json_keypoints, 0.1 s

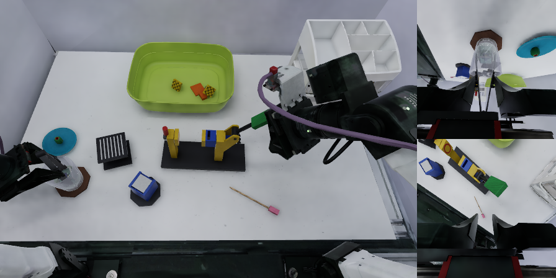R 250 -164 241, 43 36 -83, 59 -80 -4, 37. L 242 385 110, 15 -30 -94, 87 50 -2, 47. Camera -3 6 704, 49 -3 -87, -1 -100 3
{"right": {"points": [197.8, -207.3, 339.8, 233.0, -141.0, 242.0, 266.7, -186.8, 239.6]}, "left": {"points": [224.4, 421.2, 223.5, 271.3, 401.9, 109.7, 213.3, 368.4, 111.2]}}

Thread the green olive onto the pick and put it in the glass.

{"right": {"points": [178.2, -225.0, 309.2, 214.4, -145.9, 221.6, 254.4, -187.8, 219.5]}, "left": {"points": [223.3, 421.3, 238.4, 268.9, 400.6, 124.7, 212.8, 368.2, 126.6]}}
